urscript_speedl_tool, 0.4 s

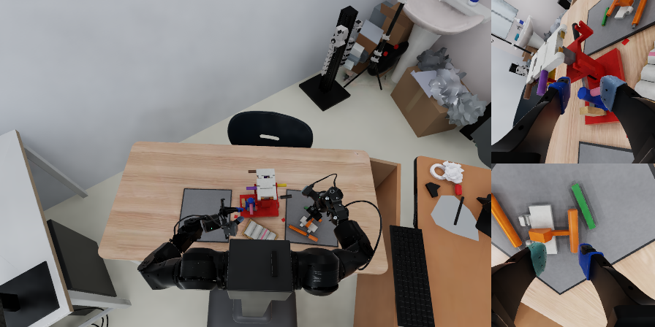R 268 1161 393, -9 99 5, 72 3 69, 29. L -37 1086 359, 88 29 38, 5 73 -68, 29. Camera 1246, -2 88 47, 100 2 0

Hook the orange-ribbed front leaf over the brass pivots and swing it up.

speedl(in_tool([-0.032, 0.012, 0.037, -0.03, -0.11, -0.09]), a=5) # right
rq_move(178) # right
speedl(in_tool([-0.002, 0.000, 0.000, 0.00, 0.00, 0.00]), a=5) # left
rq_move(176) # left
